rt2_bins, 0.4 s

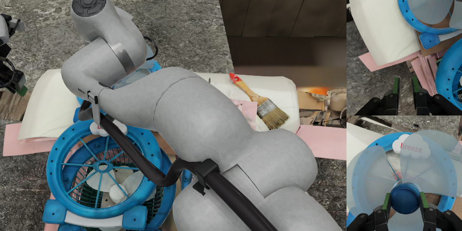R 711 172 135, 26 0 -96, 26 -96 7, 51. L 588 390 218, 8 -19 -98, -39 -91 14, 25. Camera 71 8 971, 51 0 -86, 0 -100 0

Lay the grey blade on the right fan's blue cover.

0 128 128 128 128 128 128 221 127 127 129 127 128 128 186
